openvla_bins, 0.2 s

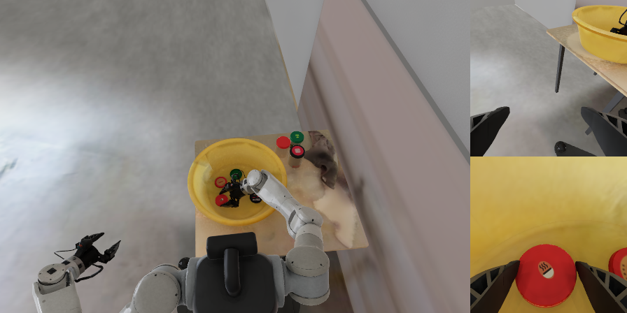R -61 220 1393, -72 44 53, -10 -83 55, 66. L -518 343 1125, 36 -30 88, 91 32 -26, 82. Camera 1301, -3 -55 -84

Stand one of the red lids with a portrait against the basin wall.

136 116 124 131 146 110 170 128 128 128 128 128 128 255
